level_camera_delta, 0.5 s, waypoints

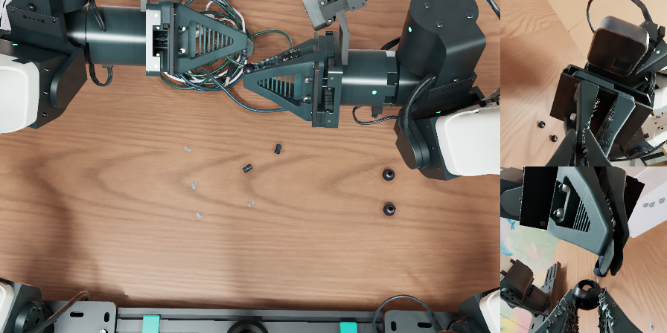R 0 497 263, -100 5 8, 9 60 80, 14. L -21 477 294, 99 15 3, 14 -81 -57, 6. Camera 685, -1 95 32, 100 1 0

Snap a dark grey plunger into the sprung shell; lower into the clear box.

R496500497502498500492 L502493495500505498494
